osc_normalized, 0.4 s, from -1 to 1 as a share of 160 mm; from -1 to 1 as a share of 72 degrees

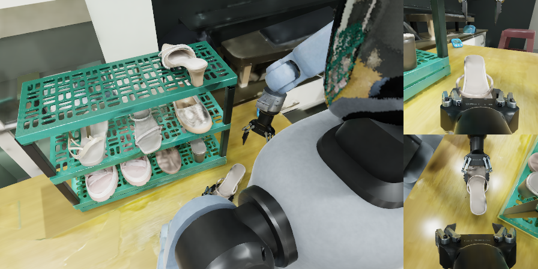R 342 -156 161, -12 25 -96, 91 42 0, 83. L 299 -26 30, 38 -85 -36, -91 -41 0, 68. Camera -70 266 887, 59 -29 -75, -44 -90 0

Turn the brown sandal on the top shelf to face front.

[0.000, 0.000, 0.000, 0.000, 0.000, 0.000, -0.63, -0.002, 0.003, 0.110, 0.000, 0.000, 0.000, 0.46]
